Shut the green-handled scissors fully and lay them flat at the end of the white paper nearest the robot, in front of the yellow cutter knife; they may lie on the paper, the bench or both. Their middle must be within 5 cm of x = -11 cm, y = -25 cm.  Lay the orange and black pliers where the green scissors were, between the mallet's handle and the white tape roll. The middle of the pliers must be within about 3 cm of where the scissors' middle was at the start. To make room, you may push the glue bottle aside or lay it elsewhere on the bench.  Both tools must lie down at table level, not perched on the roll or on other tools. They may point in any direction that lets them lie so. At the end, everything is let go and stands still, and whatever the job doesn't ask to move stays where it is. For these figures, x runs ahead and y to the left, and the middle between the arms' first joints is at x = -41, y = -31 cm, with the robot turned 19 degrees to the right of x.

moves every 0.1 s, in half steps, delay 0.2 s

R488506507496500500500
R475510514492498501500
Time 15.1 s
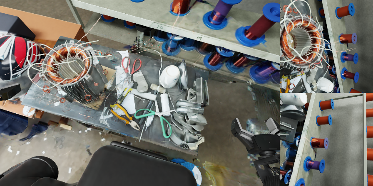C571 R598628273501526597600498499107e562653161 L409601300553559561577496436107e367604205

R454514526486494499500
R440518533482494499500e557502540
R440512533484494499500e556502548
R442514526484492497494
R438516529482490499494
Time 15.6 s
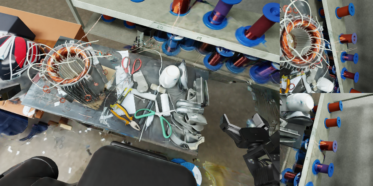C571 R588634278499539592600500501107e570653167 L409601300553559561577496436107e367604205

R432514529484490499495
R439514521484488497500
R432520509480484496500e593456531
R430522505480480496500e588452529
R428524501481478493500e584446522
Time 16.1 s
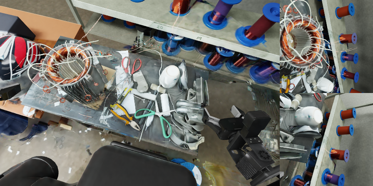C571 R574638283493551586600500509101e582651179 L409601300553559561577496436107e367604205

R430526497481478493500
R429526493484480495500
R433522495486480495500
R427522495484478495500e566432545
R432520497485480493500e560432554
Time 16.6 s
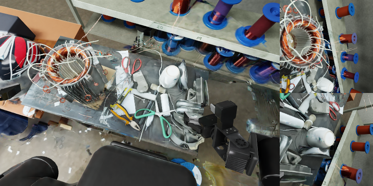C571 R554644282480565573596498528101e601639188 L409601300553559561577496436107e367604205

R437524493485480491495
R429522495485478493495
R432518499486480495500
R430518499488480495500e494484583
R430520499487482493500e488484583
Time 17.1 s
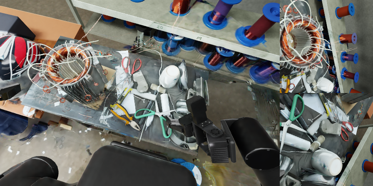C571 R537650281472575559590499544096e607630203 L409601300553559561577496436107e367604205

R436520497489482491500
R434522499489484491500
R432526499489484491500
R434524499491486491500e473480572
R436524499493486490495e473472572
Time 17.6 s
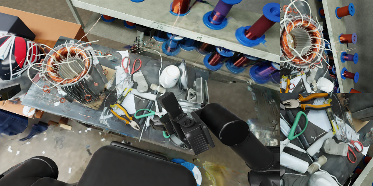C571 R520656280470583547583498556096e601628222 L409601300553559561577496436107e367604205

R436526499493486488495
R438526499491486489500
R436526497491486489500e455474570
R434526501491486489500e453464570
R440524501493486488500
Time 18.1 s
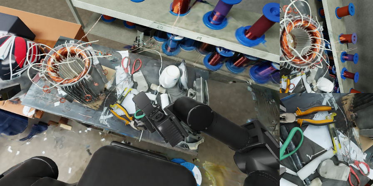C571 R504663280473589536576496565092e591625239 L409601300553559561577496436107e367604205

R448520500493490490500
R456518497493492492500e461468543
R464514499496492494500e473462538
R476510504498492494500
R480510502498496496500
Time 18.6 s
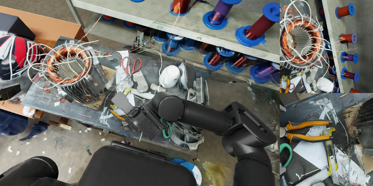C571 R491668279476593528569496572092e581619251 L409601300553559561577496436107e367604205

R484508499498496496500
R486506499e487470519
R488504501e491466519
R492504505502498496500
R490504499498496496500
